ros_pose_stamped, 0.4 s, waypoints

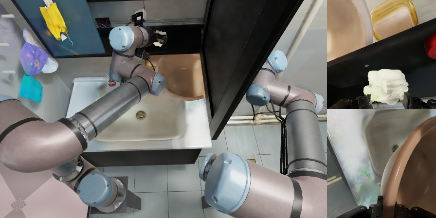R 458 -203 249, 34 50 -80, 25 77 59, 16. L 631 49 383, 71 -40 -58, 50 87 1, 50. Camera -98 32 1008, 48 1 -88, -2 -100 -2
right_pose: {position: {x: 0.4581, y: -0.2027, z: 0.2487}, orientation: {x: 0.175, y: 0.932, z: 0.292, w: 0.127}}
right_gripper: {position: 0.0156}
left_pose: {position: {x: 0.6312, y: 0.0491, z: 0.3825}, orientation: {x: 0.231, y: 0.857, z: -0.115, w: 0.446}}
left_gripper: {position: 0.0498}

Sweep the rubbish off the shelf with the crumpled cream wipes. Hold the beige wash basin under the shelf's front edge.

right_pose: {position: {x: 0.4581, y: -0.2025, z: 0.2486}, orientation: {x: 0.175, y: 0.932, z: 0.292, w: 0.127}}
right_gripper: {position: 0.0000}
left_pose: {position: {x: 0.6271, y: 0.0495, z: 0.3565}, orientation: {x: 0.235, y: 0.876, z: -0.106, w: 0.406}}
left_gripper: {position: 0.0101}
